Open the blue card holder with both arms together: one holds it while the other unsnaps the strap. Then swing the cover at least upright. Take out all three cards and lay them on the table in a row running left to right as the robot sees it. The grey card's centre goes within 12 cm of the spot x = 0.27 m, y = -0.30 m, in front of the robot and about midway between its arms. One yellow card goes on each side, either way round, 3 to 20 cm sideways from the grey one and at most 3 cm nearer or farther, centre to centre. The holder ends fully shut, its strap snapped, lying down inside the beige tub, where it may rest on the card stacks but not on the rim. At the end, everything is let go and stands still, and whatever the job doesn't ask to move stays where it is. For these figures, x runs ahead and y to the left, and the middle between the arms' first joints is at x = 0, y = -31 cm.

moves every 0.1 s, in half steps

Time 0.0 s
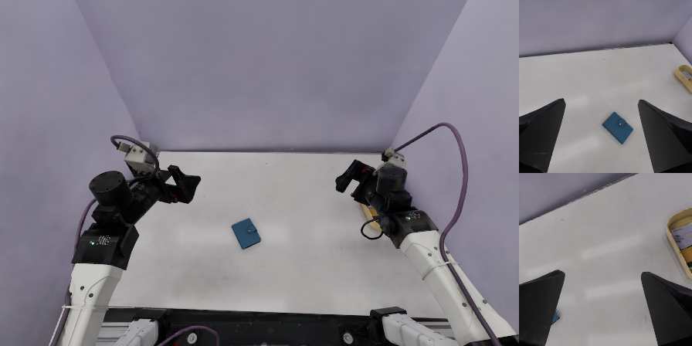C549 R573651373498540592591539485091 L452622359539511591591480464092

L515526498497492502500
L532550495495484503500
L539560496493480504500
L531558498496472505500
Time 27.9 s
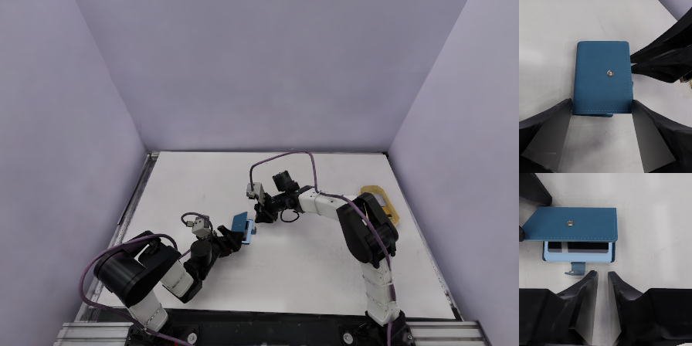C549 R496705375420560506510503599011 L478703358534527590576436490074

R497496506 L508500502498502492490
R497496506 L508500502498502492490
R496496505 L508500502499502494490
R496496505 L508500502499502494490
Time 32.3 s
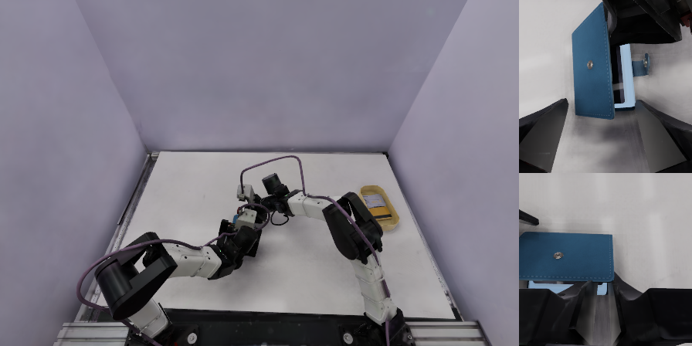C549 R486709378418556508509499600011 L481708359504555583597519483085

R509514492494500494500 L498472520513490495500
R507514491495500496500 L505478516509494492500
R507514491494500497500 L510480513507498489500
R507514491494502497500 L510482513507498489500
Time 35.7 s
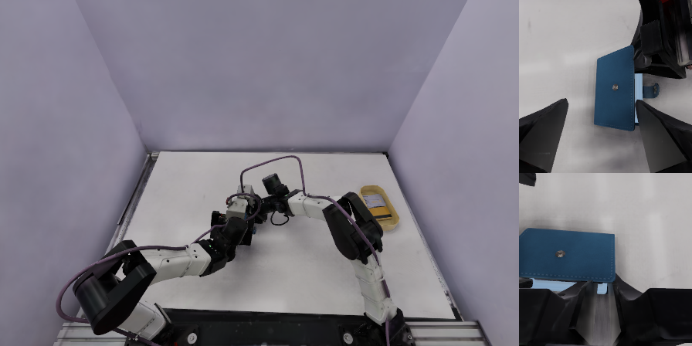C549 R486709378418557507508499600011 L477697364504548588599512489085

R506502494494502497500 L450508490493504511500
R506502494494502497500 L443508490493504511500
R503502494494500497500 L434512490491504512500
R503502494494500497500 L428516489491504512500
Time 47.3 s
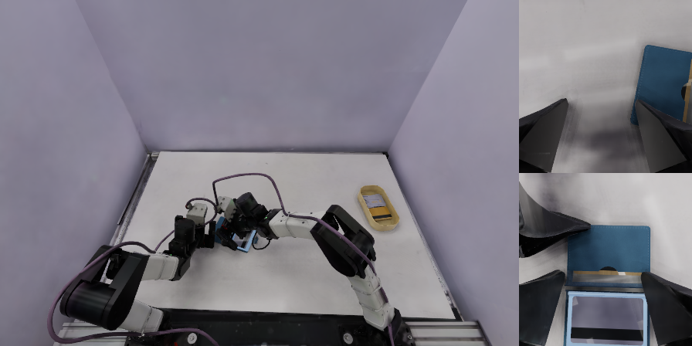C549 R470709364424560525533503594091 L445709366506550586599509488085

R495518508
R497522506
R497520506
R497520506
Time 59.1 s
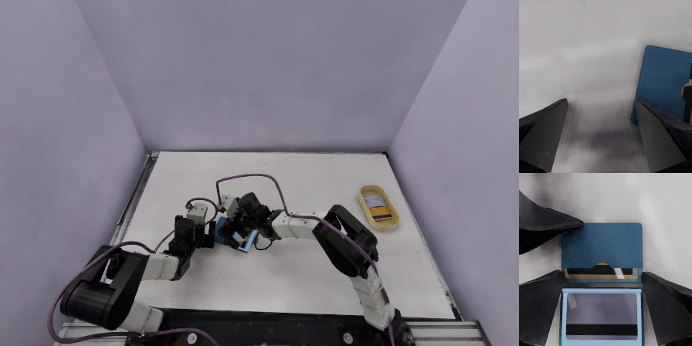C549 R472709366424559528536502593091 L445709366506550586599509488085

R491502496 L499504498
R494502497 L499504498
R496502500 L499504498
R498502504 L501504497
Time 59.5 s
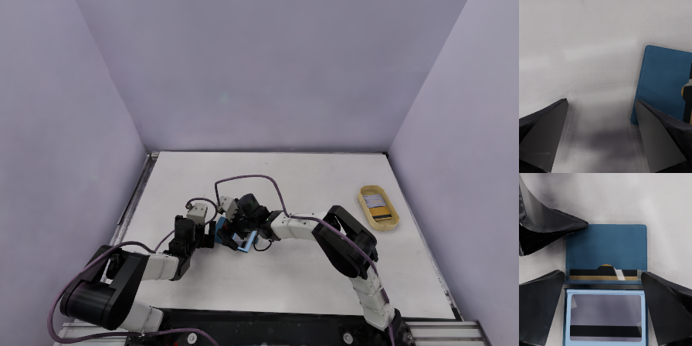C549 R471709365424559527535502594091 L445709366506550586599509488085

R498502504 L501504497
R498502504 L501504497
R499506503 L499504498
R501508502 L499504498
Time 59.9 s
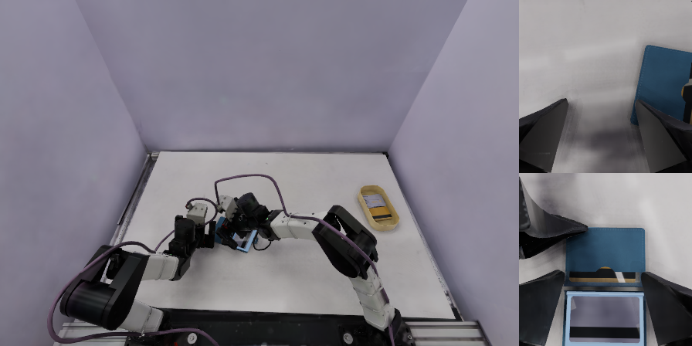C549 R471708365424558528535501594091 L445709366506550586599509488085

R502508499 L499504498
R502510499 L501504497
R502512499 L501504497
R500516500 L499502498
R500516500 L498504497
R500514500 L498504497
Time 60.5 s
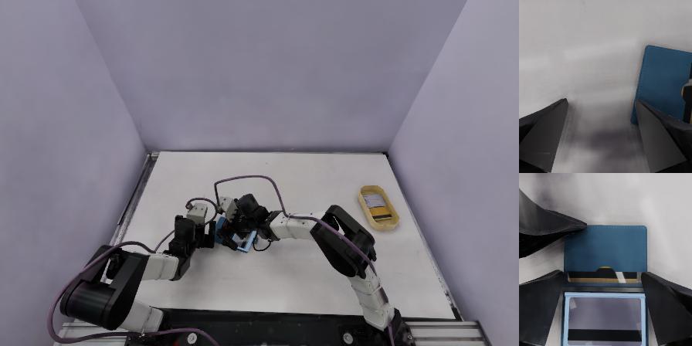C549 R471710365424559527535502594091 L445709366506550586599509488085

R500512500 L501504497
R502512499 L501504497
R503512498 L501504497
R503510498 L499504498
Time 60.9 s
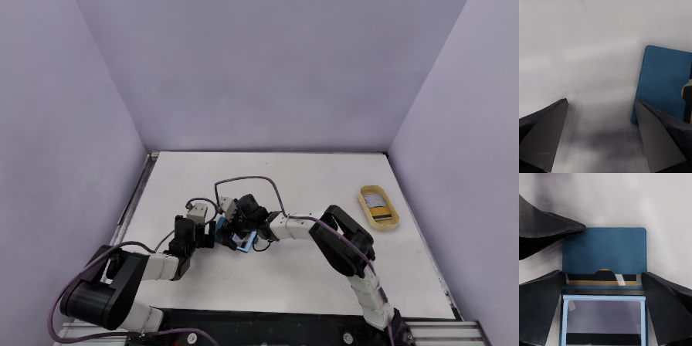C549 R470710366424558528535501594091 L445709366506550586599509488085

R505512497 L498504497
R506510494 L498504497
R507510496 L501504497
R507510496 L501504497
R507510496 L501504497
R506510494 L498504497
R506510494 L499504498
R507510496 L499504498
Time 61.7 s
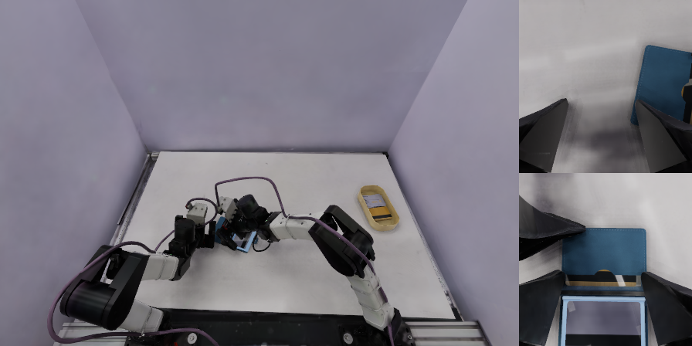C549 R470710366423558528535501594091 L445709366506550586599509488085

R506510494 L501504497
R506510494 L501502497
R507510496 L501502497
R503506498498500497495 L499504498
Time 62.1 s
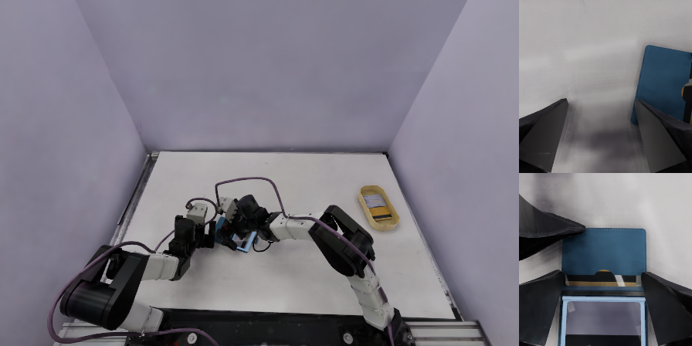C549 R470710366423557528535501594091 L445709366506550586599509488085

R502504499499500498495 L498504497
R502502499499500498491 L498504497
R501504497499500498494 L501504497
L501504497
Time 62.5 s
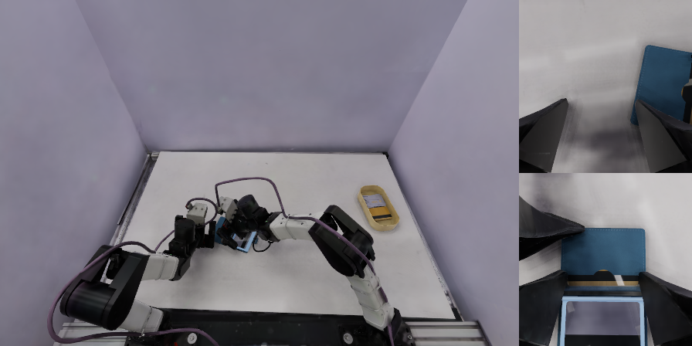C549 R470710366423557529535500594085 L445709366506550586599509488085

R501504497 L501504497
R501504497 L498504497
L498504497
R501502497497500499507 L499504498
L501504497
L501504497
L501504497
L499504498
L499504498
L499504498
L501504497
L501504497
L501504497
L499504498
L499504498
L499504498
L501504497
L501504497
R500494500501500502500 L501504497
R498488501 L498504497
R498482501502500503500 L499504498
R498478501 L499504498
R498478501 L501504497
R499480503 L501504497
R499480503 L501504497
R498480501 L499504498
R498478501 L499504498
R498480501 L499504498
R499480503 L501504497
R499480503 L501504497
R497482502 L501504497
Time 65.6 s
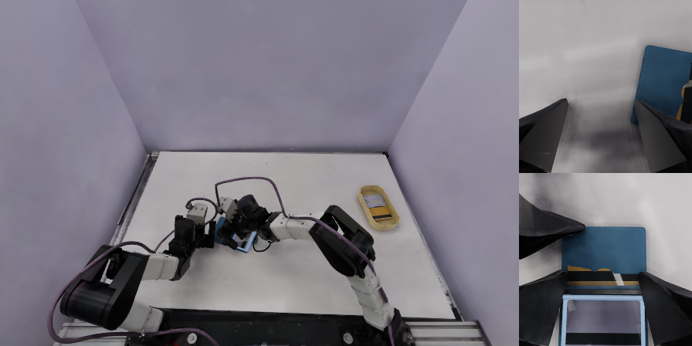C549 R470710366424558528535501594085 L445709366506550586599509488085

R496482505505500504500 L499504498
R494482506506500506500 L499504498
R494482506506500506500 L499504498
R494482506506500506500 L501504497
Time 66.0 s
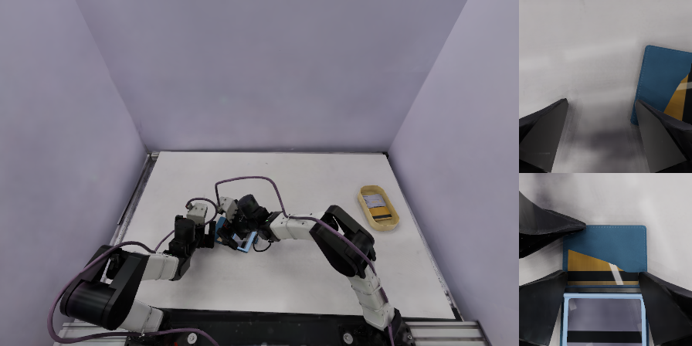C549 R471710365424559528536502593085 L445709366506550586599509488085

R494484506506500506500 L501504497
R494484506508498505500 L501504497
R494486506508498505500 L501504497
R492488507506498506500 L499504498
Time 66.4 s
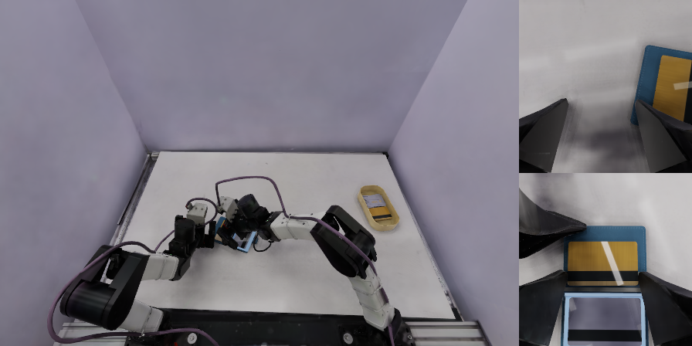C549 R471709365423558528536501593085 L445709366506550586599509488085

R494490506505500504500 L498504497
R494492506 L498504497
R498496504 L501504497
L501504497
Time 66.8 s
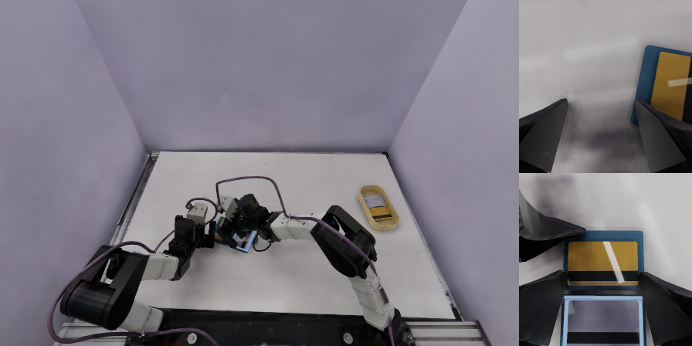C549 R470708366423556529536501593085 L445709366506550586599509488085

L501504497
L501504497
L499504498
R508496498497498495500 L499502498
R516490495493498492500 L498502497
R531486489493498492500 L501502497
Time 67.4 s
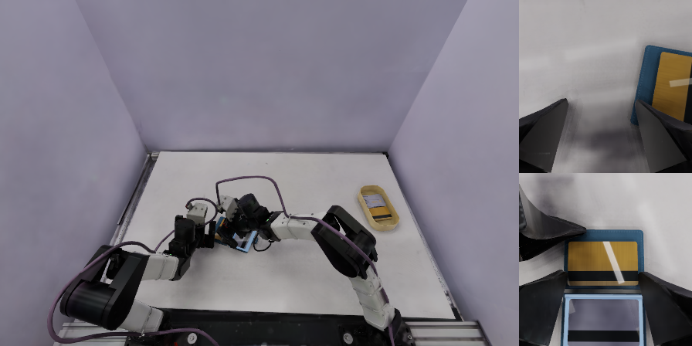C549 R470708365423557529535501594085 L445709366506550586599509488085

R542480485494498494500
R549472481497498495500 L501502497
R560472479494498494500
R554466482494498494500
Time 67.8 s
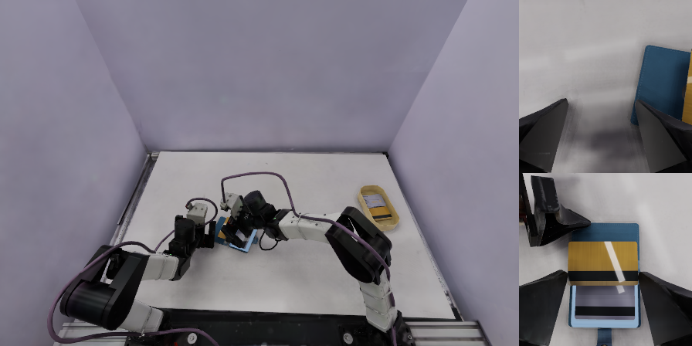C549 R476700363422556529535500594085 L445709366506550586599509488085

R547460482493498492500 L501502497
R544468465493494492500 L501472497
R547482449493492492500 L499442498
R550496436492488491500 L498414497
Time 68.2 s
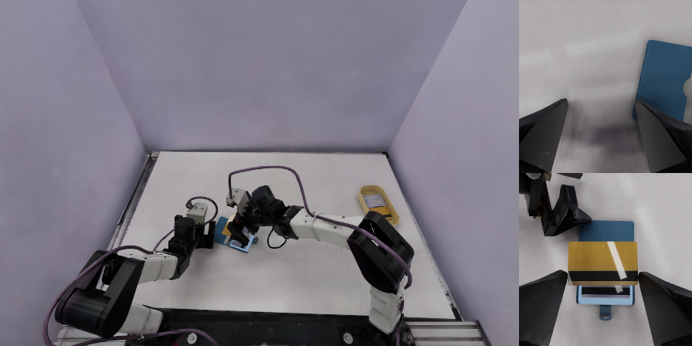C549 R481691360421555529534499594085 L444709364505556583599511487085

R540510446491490489500 L502414503506500494500
R550512452492488491500 L510420522516502491500
R566514454492488491500 L514434531521500488500
R577518450490486492500 L515440538523500489500
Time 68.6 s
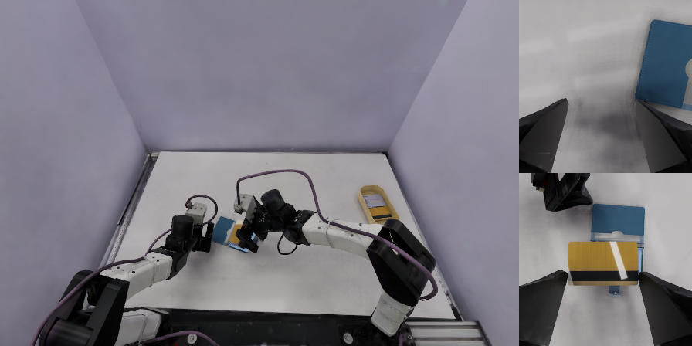C549 R487689353421556525530499595085 L443707359503562578598513486085

R586514456491486493500 L518430547529500485500
R586512461494486494500 L520424553533500485500
R587520458493484492500 L521422555535500484500
R590528459490484492500 L520424553535500484500
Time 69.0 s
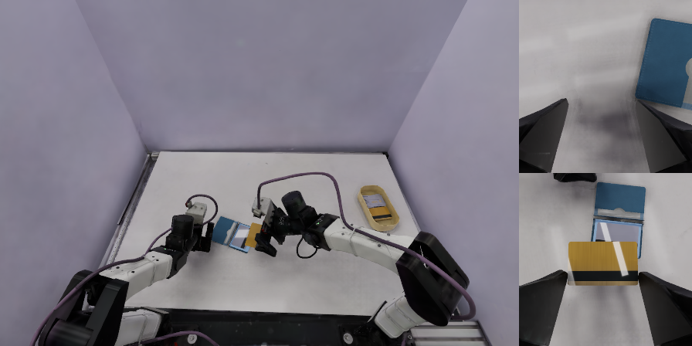C549 R500687349420555523527499596085 L443707359503563577598513486085

R590530459490482492500 L518432547531500486500
R594536459489482493500 L514446540527500486500
R595540456489480493500 L521458527519502489500
R595542456489478493500 L529470513514504492500
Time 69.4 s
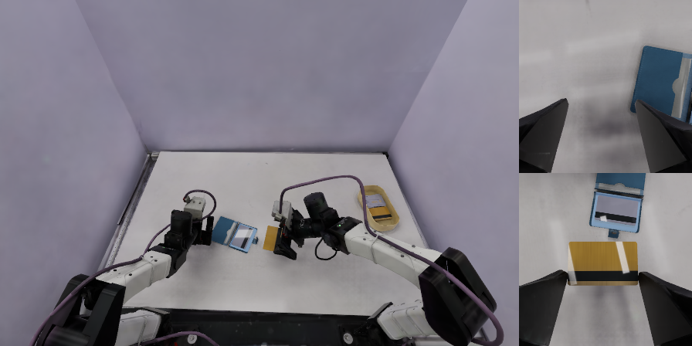C549 R514687346419556520523497597085 L444700364505555583599511487085

R591544453487478494500 L535476505510506494500
R589548454487476494500 L539482500509506495500
R587554451485476495500 L544488495504506495500
R578554452485476497500 L539490496504504495500
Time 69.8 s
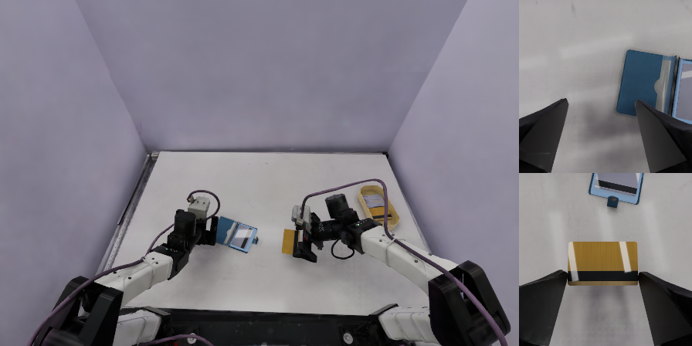C549 R530691345420557517517495598085 L451698363511553584598507483085

R572564448483474498500 L540492493503504498500
R567568449484472500500 L542494492503502498500
R548560451484476500500 L531496493
R532570451479476501500 L534498491502500499500
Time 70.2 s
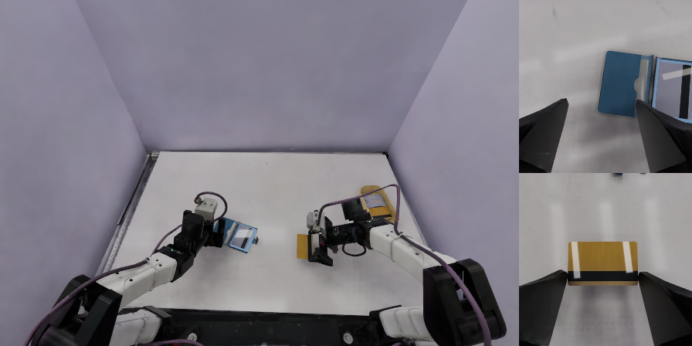C549 R541696344420558513511494599085 L457698362515552584598506479085

R518574452480474502500 L538502489502502499500
R508568458480478505500 L550506487502504499500
R504558460480486505500 L554508485500504500500
R499540463482492506500 L553512487500502500500
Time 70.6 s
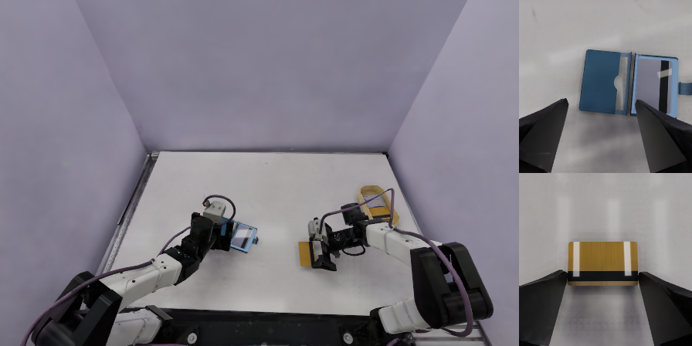C549 R543705341420560505502495600085 L465698359520553583596505474085

R495532468482494506500 L551512488502502499500
R494530474482496506500 L549512489502502499500
R495530475482496506500 L548512490503502498500
R494528474481496507500 L545512494502502496505
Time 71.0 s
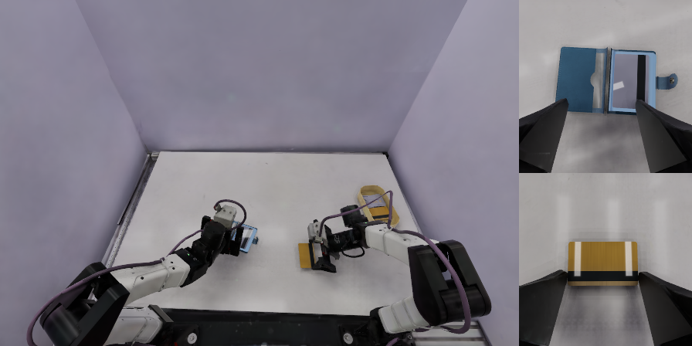C549 R543707341420560504501494600085 L473700356524554581595504469086

R495524473481498507500 L542512496504500495505
R495522473481498507500 L531508501
R495518473481498507500 L526508501505500497500
R495516473481498507500 L520506502
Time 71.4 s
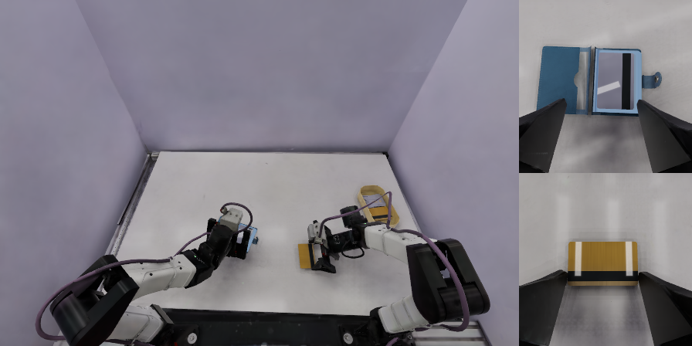C549 R543707341420560504501494600085 L478702355527553580595502468089

R495516473481498507500 L520508502
R495518473480498505500 L516508500504500500500
R496516474481498504514 L514512501504502500500
R498510478486498504508 L510512501
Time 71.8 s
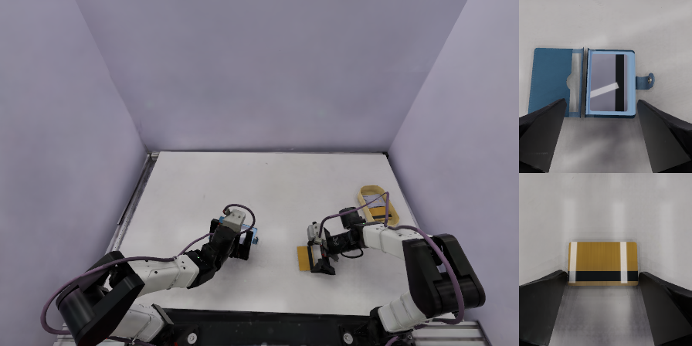C549 R543709339419558501500499600088 L481703355528552580594501466089

R500502484492500502507 L509518499502504499500
R501500490 L507518496
R501500495 L504516495
L502516492
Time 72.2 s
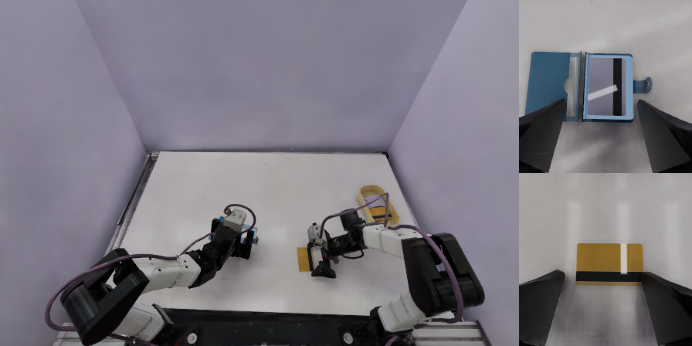C549 R543709337418557499500502600091 L482703356529551581594500466089

L500516493
L498518492
L498518492
L498518492
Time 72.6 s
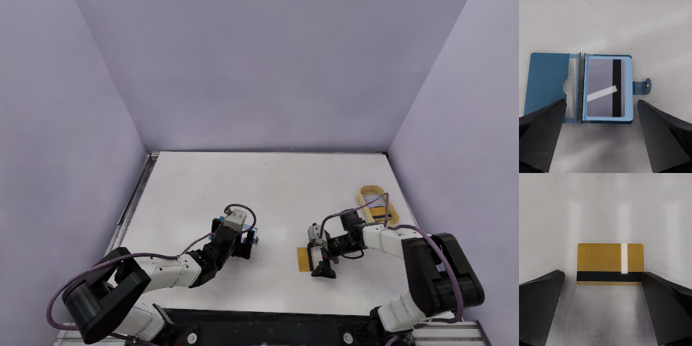C549 R543709337418557499500502600091 L482703356529551581594500466089

L497516490
L497514490
L497510490
L498504497
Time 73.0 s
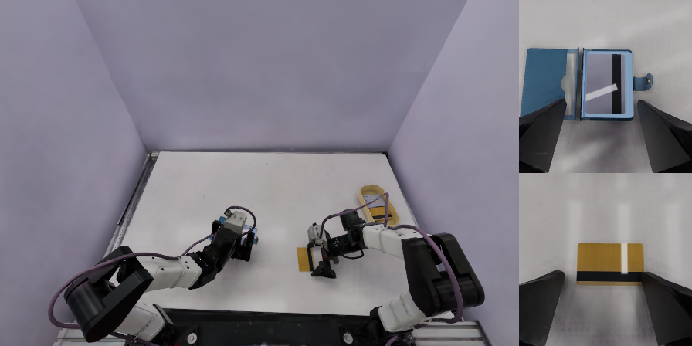C549 R543709337418557499500502600091 L482705355529552580594501465089

hold
hold
hold
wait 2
R501472502 L504502500
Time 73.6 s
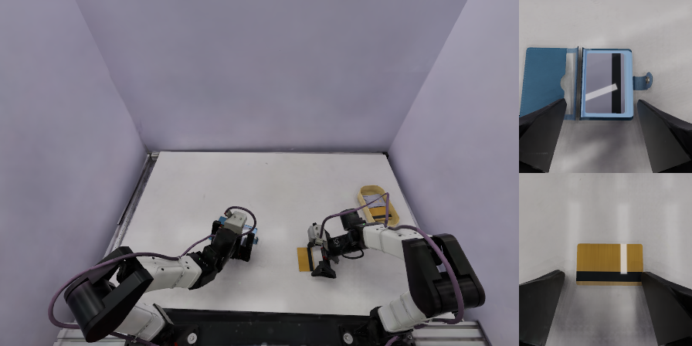C549 R543709337418557499500502600091 L482705355529552580594501465089

R501442502 L509506499
R501444502 L509504499
R488430514500504500487 L506504503
R477430516496508498487 L504500507
